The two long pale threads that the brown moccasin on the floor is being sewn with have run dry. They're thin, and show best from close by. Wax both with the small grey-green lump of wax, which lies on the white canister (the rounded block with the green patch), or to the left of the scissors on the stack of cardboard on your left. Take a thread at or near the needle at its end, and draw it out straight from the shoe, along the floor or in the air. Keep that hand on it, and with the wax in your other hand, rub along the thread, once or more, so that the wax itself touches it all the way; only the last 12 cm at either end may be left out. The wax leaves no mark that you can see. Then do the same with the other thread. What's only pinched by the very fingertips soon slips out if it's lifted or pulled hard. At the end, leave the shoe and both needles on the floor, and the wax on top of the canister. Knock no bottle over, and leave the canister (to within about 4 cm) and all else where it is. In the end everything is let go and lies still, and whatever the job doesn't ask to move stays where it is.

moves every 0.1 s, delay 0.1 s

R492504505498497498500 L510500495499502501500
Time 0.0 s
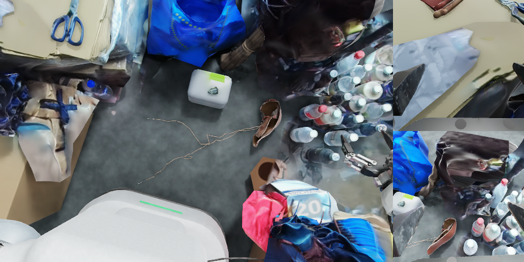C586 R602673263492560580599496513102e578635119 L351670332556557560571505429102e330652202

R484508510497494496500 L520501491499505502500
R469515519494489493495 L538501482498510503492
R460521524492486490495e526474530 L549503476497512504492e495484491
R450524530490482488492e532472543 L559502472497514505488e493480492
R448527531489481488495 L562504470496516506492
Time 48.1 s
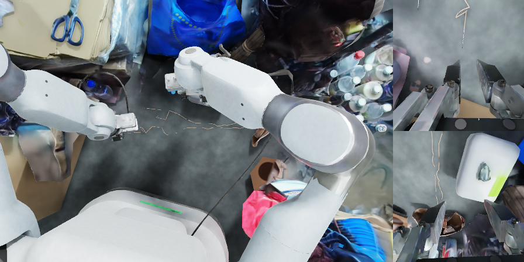C586 R508733300518598502488501599051e548601254 L425762271495600498515499401020e398605289

hold
hold
hold
hold
hold
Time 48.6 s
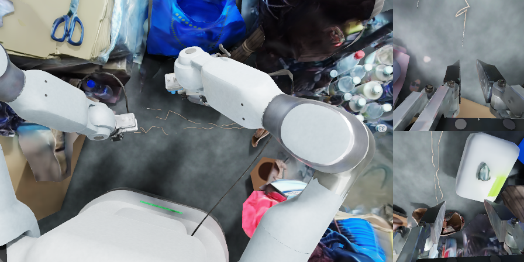C586 R508733300518598502488501599051e548601254 L425762271495600498515499401020e397605288

hold
hold
hold
hold
hold
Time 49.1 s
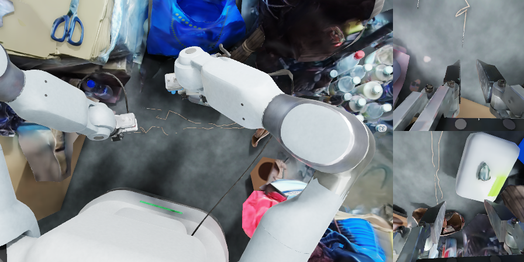C586 R509733300518598502488501599051e548601254 L425762271495600498515499401020e397605288

hold
hold
hold
hold
hold
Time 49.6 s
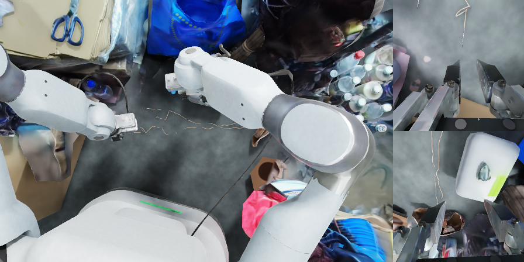C586 R509733300518598502488501599051e548601254 L425762271495600498515499401020e397605288

done
